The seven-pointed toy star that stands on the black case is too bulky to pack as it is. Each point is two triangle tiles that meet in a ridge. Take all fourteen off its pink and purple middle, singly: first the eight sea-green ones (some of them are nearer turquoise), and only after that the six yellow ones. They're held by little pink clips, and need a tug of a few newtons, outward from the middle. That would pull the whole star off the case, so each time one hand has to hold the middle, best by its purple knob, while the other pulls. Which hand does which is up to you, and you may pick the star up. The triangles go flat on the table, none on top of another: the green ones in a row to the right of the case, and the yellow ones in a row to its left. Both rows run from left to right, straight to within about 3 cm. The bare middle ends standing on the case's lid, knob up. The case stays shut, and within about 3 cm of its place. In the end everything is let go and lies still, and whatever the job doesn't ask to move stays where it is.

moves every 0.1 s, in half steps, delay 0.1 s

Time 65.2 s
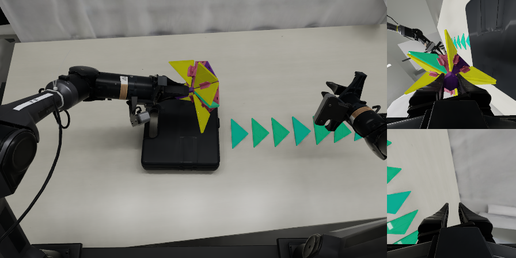C564 R592654355485544588516413547022 L499643340594531514466588533026

R339438469507492528500
R339440457506490530500
R345446438503488533500
R348450424501486535500
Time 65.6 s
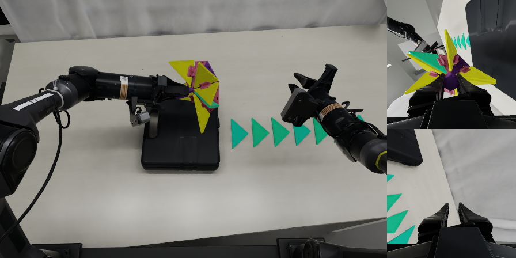C564 R565642351473536590525413542022 L499643340594531514466588533026

R358458406498486540500
R363464392494484542500
R379472382489482545500
R391480376485478544500
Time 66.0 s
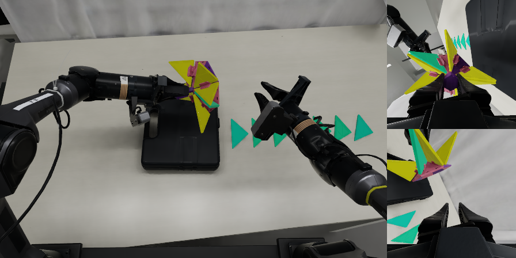C564 R540633336458527587539419544022 L499643340594531514466588533026

R405496403478480536500
R415512436476482528500
R440520475479490514500
R458522497483494505500
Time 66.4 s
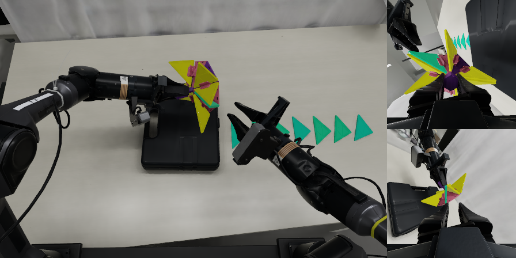C564 R523631321443525579548432556022 L499643340594531514466588533026

R476518505488498500500
R487510503494498499500
R492506498
R494506499
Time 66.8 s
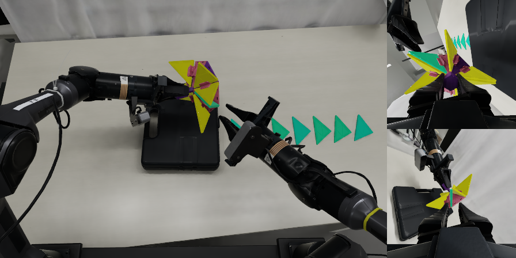C564 R520633322442528577548435559022 L499643340594531514466588533026

R494504499
R494504499
R494502499
R496502499
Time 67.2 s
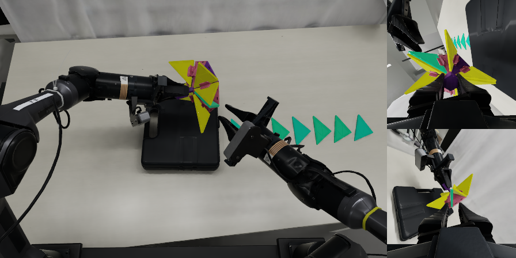C564 R520634322442528577548436560022 L499643340594531514466588533026

hold
hold
hold
hold
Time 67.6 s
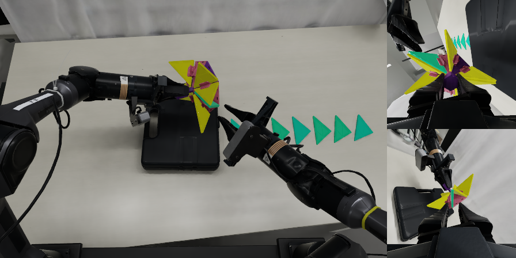C564 R519634322442529576548436560022 L499643340594531514466588533026

R490502510498500500500
R481504521496498497500
R474510529
R473516533495500497500
R475516532
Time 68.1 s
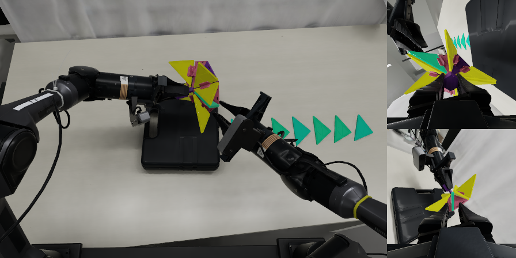C564 R516635325442531575547437562022 L499643340594531514466588533026

R478512530496498497500
R485508523
R489504516
R494502507500500498477
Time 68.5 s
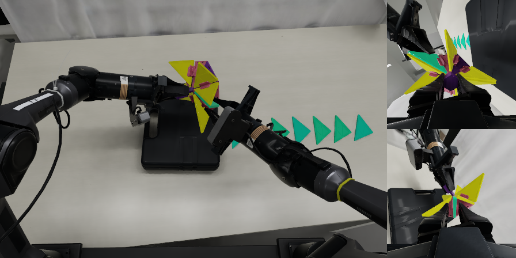C564 R512638330442534574545438564022 L499643340594531514466588533026

R497500504502500500477
R502498502502500500491
hold
hold
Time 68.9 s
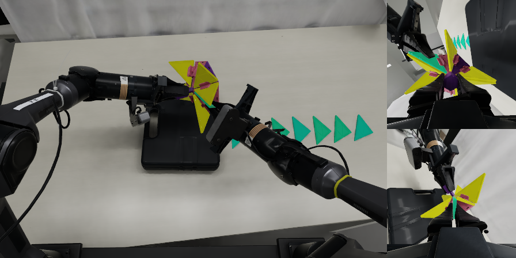C564 R512638330442534574545438564004 L499643340594531514466588534026

hold
R508494489
R514488480504500503497
R538478453507502504497
R559466428513504507497
R582466417517508508497 L494504509
R597470416521512508497 L492506511
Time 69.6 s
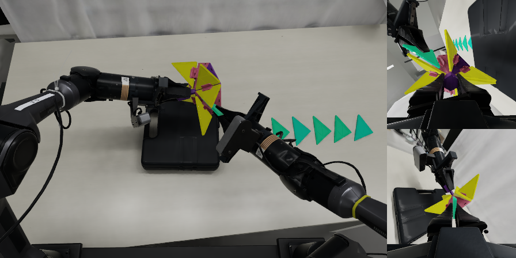C564 R518634322441530575547436561004 L499642339595530512468588534026

R591474463520516500497 L497502504
R580474506520520494497 L503500496
R576476569518522481497 L506498493496500499490
R578480608514522470497 L506498493496496499490
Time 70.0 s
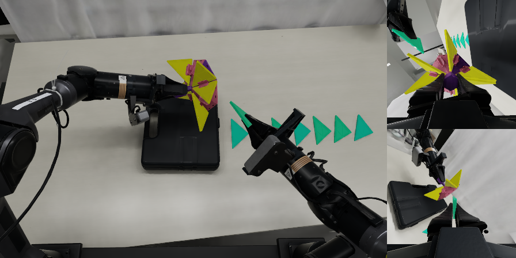C564 R534629319451521585552429548004 L498643341594531515466588533026

R591482633513522466497 L508496491485472501490
R603496637508520463497 L507494487477450501490
R621514627501520464497 L507492487463420501490
R631520617499518467497 L506492489453400501490
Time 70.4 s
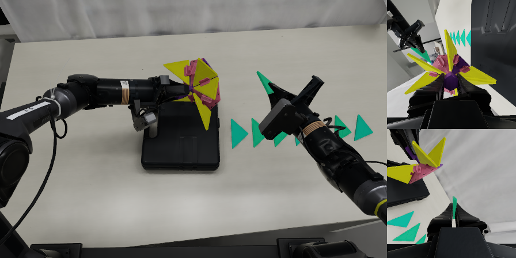C564 R549630340466526590544419540004 L499642340590533529460590519026

R643532599496518471497 L504500493437388497490
R648538585493516472497 L497508493428386493490
R655546568491514474497 L493522494416390489490
R660550555489514475497 L493528496411396488490
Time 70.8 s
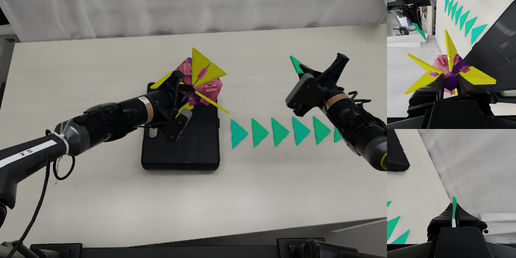C564 R573636357480534592534414539004 L501642338560549563465587465026

R664556537488512477497 L496532497405402485490
R664558525486512479497 L501540496402410482490
R665564509485512483497 L499552496398420481490
R666566497485512483496 L496556497396426481490
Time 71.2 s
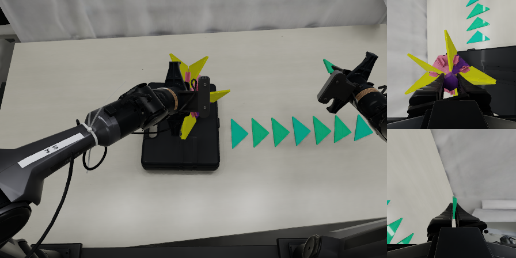C564 R601646363492543590526414543004 L501646339531578555508555417026

R661570480484512487497 L492552498409442484490
R659572469484510487497 L490548500423454486490
R656574454482510488497 L490544500453472492490
R652576445482510490497 L494542499472486496490
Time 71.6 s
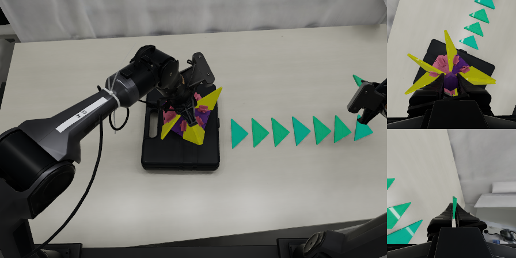C564 R628659360502551586523416549004 L501654339527594521542508409026

R640578435483510492497 L494536501489496502490
R629578430483510492497 L498528502
R600572439487506495497 L495516503
R575570450489504496497 L495512503
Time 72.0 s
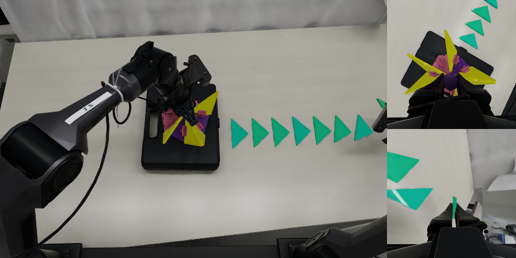C564 R653675348509560579524421557004 L501659338527595514546500411026

R543550470495500497497 L495510503
R522532484 L495510503
R509512494 L495510503
R506500499 L495510503
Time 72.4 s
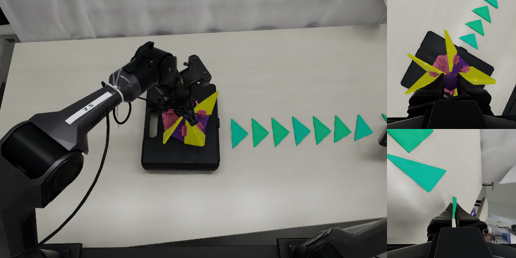C564 R657682344509563577524423559004 L501659339527595514546500411026

R506496501 L495508503
R506496499 L496506501
R506496499 L496506501
R504496499 L496506501
R504496499 L496504501
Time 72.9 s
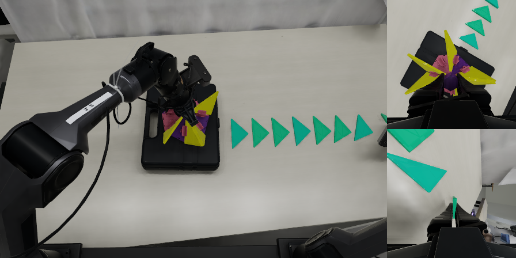C564 R657682344509562578523423559004 L501659339527595514546500411026

R504496499 L496504501
R504498499 L498504500
L498504500
L498504500
L498504500
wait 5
R499500496500502498540 L498502500500500500529
